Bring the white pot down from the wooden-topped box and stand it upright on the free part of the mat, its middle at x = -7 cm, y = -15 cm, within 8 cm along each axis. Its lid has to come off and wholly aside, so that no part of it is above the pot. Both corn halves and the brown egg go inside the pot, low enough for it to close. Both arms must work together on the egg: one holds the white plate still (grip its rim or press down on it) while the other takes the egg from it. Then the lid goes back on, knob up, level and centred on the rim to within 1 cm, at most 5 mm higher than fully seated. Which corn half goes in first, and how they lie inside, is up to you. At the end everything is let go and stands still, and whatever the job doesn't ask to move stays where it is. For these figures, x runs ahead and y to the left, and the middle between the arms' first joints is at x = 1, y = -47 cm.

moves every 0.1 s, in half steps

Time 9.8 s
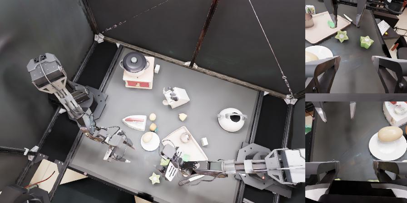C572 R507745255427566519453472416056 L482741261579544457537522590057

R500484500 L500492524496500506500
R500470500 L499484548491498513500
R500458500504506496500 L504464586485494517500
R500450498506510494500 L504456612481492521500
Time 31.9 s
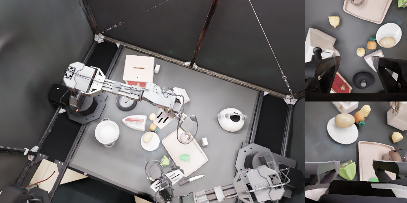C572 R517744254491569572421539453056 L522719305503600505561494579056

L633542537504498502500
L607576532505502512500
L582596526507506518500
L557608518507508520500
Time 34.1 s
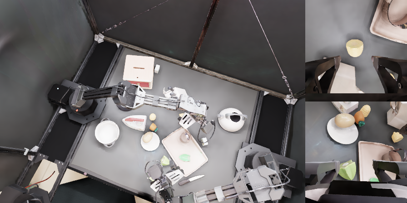C572 R517744254491569572421539453056 L544752312487599511565500576056

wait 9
L498518502
L498540504
L494554504
L492556507
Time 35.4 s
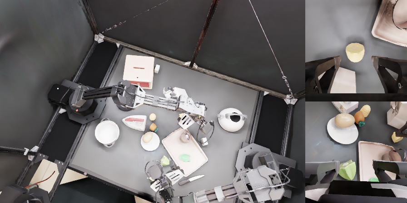C572 R517744254491569572421539453056 L544758312488599511566500575056

L494548504
L494540504
L494528504
L492522505
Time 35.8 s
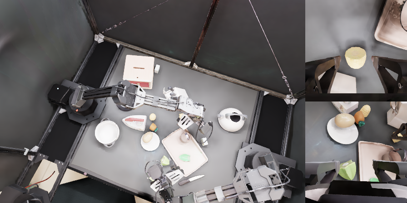C572 R517744254491569572421539453056 L545762312489599511566499575056

L492518503
L492514503
L492514501
L492514501
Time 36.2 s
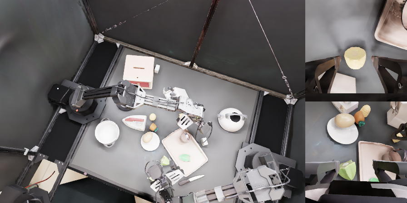C572 R517744254491569572421539453056 L544762312488599511566500575056

L494512500
L496510500
L498506500
L498506502
L498508500
L500506500
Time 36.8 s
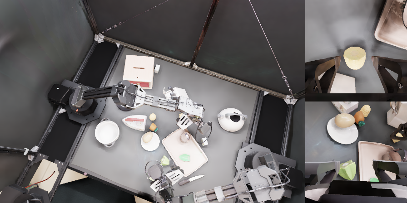C572 R517744254491569572421539453056 L544763312488599511566500575056

L500506500
hold
hold
hold
hold
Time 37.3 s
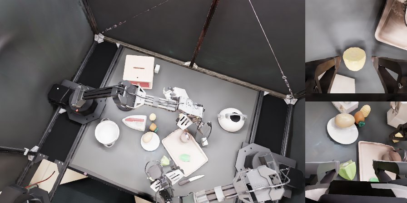C572 R517744254491569572421539453056 L543764312487599511566500576056

L502498500500500500468
L502498502500500500468
L500500502500500500481
L500498502500500500489
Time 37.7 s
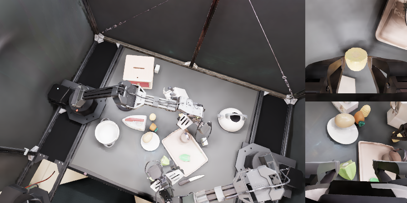C572 R517744254491569572421539453056 L544764313487599511565500576036

L500498502500500500489
L500498500500500500489
L502472496
L502444494
L500406472498504496490
L501380452493510488490
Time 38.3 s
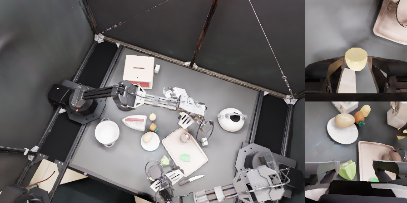C572 R517744254491569572421539453056 L544758313486598511565500576036

L494366416488518477490
L488362389484524469490
L453380381484526473490
L426398389484526479490
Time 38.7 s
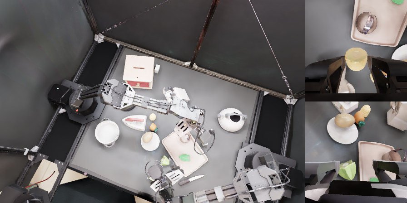C572 R517744254491569572421539453056 L542737298500600505572496569036

L392426414485524487490
L369448433487522493490
L356468450488522497490
L348476455488522497490
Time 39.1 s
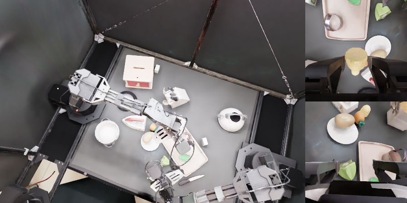C572 R517744254491569572421539453056 L518726285506600496581497559036

L345488465488522497490
L344496471488522497490
L344510481488520497490
L343520491488520497490
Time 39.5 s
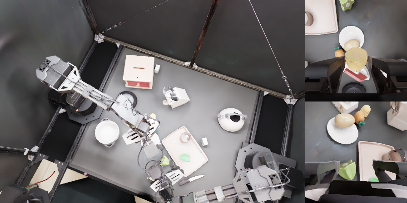C572 R517744254491569572421539453056 L494724281508599489586498550036

L346534503488518497490
L348544511488518499490
L351554519488520497490
L353560525488520497490
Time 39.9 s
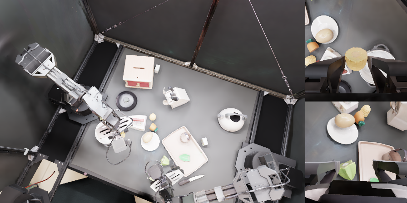C572 R517744254491569572421539453056 L465729284511597478592498540036

L371572521488520495490
L389584520488518497490
L431582511492514499490
L464576507498508500490
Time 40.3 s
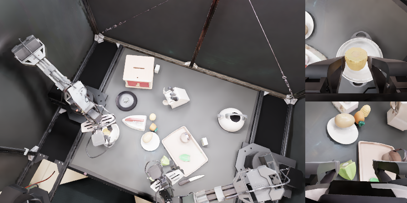C572 R517744254491569572421539453056 L449740286514594469595497532036

L484552503
L490532501
L492522503504502506490
L492518501504502506490
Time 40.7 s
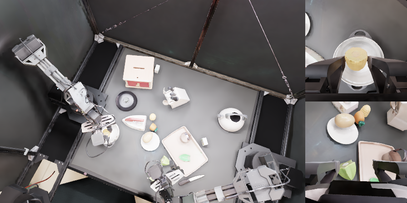C572 R517744254491569572421539453056 L449743286515594468595496531036

L492518503504502506490
L492518503504502506490
L492514503
L496508500
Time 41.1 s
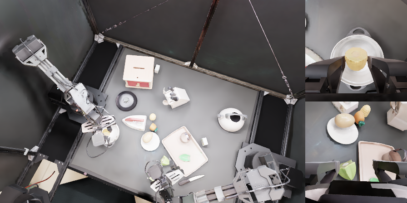C572 R517744254491569572421539453056 L448745287513594470595497531036

hold
hold
hold
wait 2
L502520496
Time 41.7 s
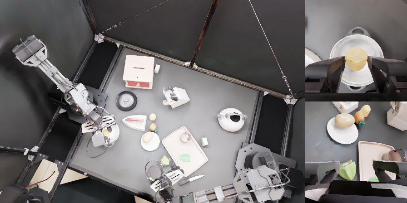C572 R517744254491569572421539453056 L448745287512595470595498530036

L501544492498498502490
L503558488498500504490
L505564486
L503554490
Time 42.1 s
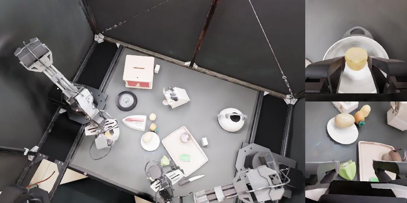C572 R517744254491569572421539453056 L448755285510595470595500530036

L503542492
L502532494
L502526494
L500516498
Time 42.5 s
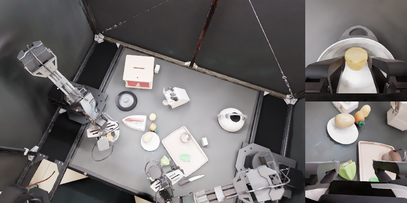C572 R517744254491569572421539453056 L448761284510595470595500530036

L498508500
hold
hold
hold
hold
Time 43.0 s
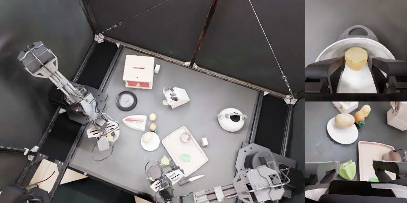C572 R517744254491569572421539453056 L448762284510595470595500531036

L500500500502500502514
L500498500500500502507
hold
L504498498
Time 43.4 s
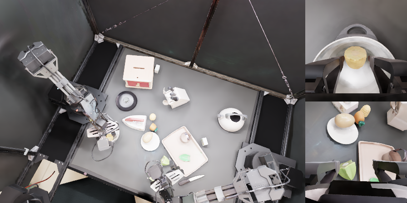C572 R517744254491569572421539453056 L448762284509595470595500530043

L504498498
hold
L504498500
L504496498
hold
L500470504
L499442510498498498500
L508406524502496500500
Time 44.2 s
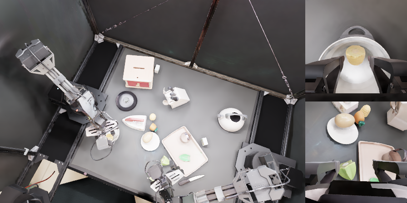C572 R517744254491569572421539453056 L448755285509595470595501530043

L516386533508496503500
L558398548512518495500
L594418557513540487500
L623448565513550489500
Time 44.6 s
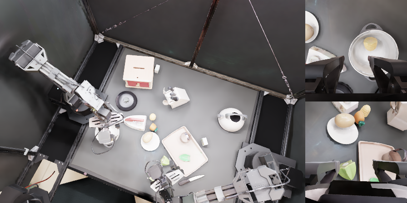C572 R517744254491569572421539453056 L459739292509596474599495513043

L633468565516552497500
L635488564512558505500
L635498564509564509500
L635512564503570510500
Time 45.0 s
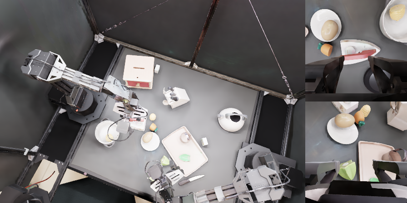C572 R517744254491569572421539453056 L480737302500598480597496478043

L631524563497574510500
L612544552493568509500
L591558542490560507500
L551558518492536503500
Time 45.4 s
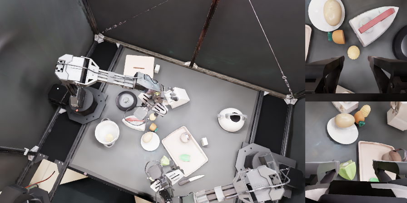C572 R517744254491569572421539453056 L502746313484597479577499436043

L522550502496512500500
L508526495
L500508496
L494500496
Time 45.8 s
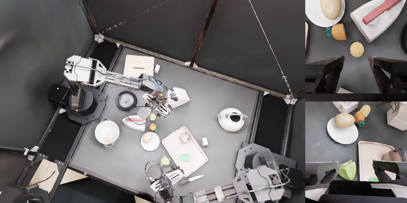C572 R517744254491569572421539453056 L505751313485597479575498434043

L492498497
L492498497
L492498497
L494498496
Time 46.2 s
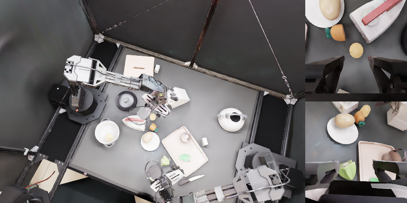C572 R517744254491569572421539453056 L504751313484596479575498434043

L498496498
L498494498
L500494498
L500496498
hold
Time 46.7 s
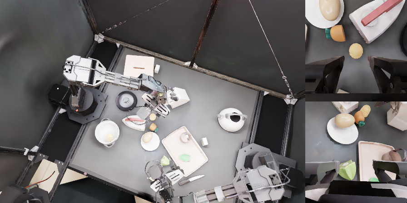C572 R517744254491569572421539453056 L504751313484596479575498434043

hold
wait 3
L498520498500500500514
L498540494500502500514
L497552492500500500508
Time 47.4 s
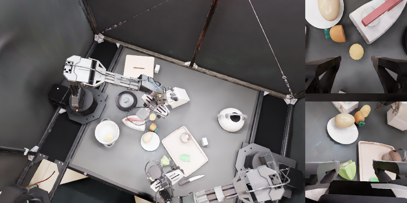C572 R517744254491569572421539453056 L504754313485597479575497434055

L495558492
L496550494
L496542496
L494528498
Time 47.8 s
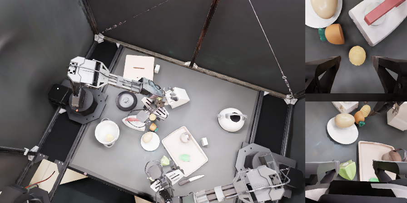C572 R517744254491569572421539453056 L504760312486597479575496434056

L496518498
L496512500
L496512500
L496512500
L496512500
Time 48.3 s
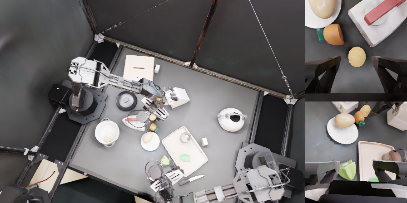C572 R517744254491569572421539453056 L504761312485597479575497434056

L496508500
L498506502
hold
hold
